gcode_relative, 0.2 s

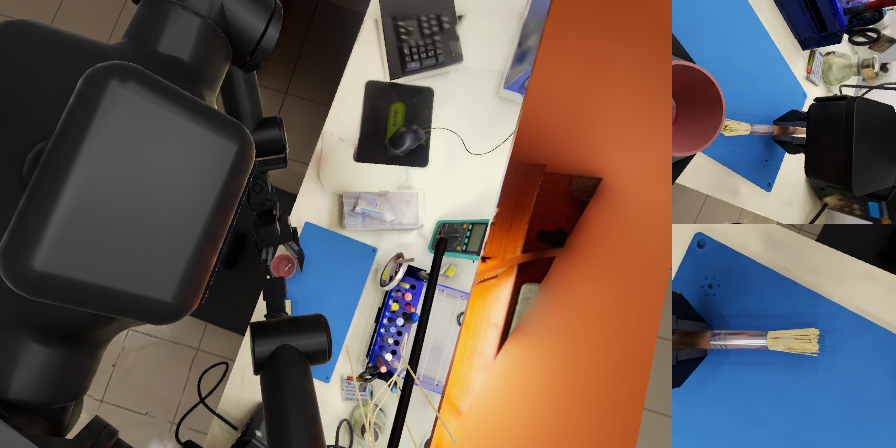R 180 -159 30, 7 -12 -99, 88 48 1, 13. L 113 -8 46, 49 -71 -50, -82 -57 0, 53. Camera 237 -18 952, -6 16 -99, 94 33 0

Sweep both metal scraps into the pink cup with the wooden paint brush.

T1 G91 G1 X-0.1 Y0.5 Z-1.3 A0.0 B0.0 C0.0 S0.0
T2 G91 G1 X6.3 Y0.0 Z-0.7 A0.0 B0.0 C0.0 S38.1
